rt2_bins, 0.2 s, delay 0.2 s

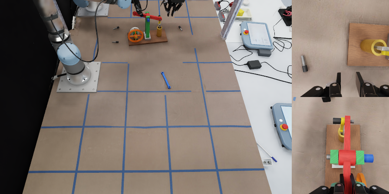R 406 -9 208, 32 6 -94, 13 -99 -2, 13. L 609 67 151, -12 -10 -99, -97 -19 14, 27. Camera 426 -1138 1018, 0 51 -86, 100 -1 0

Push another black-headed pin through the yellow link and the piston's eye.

0 128 128 128 128 128 128 254 143 136 113 127 121 134 157
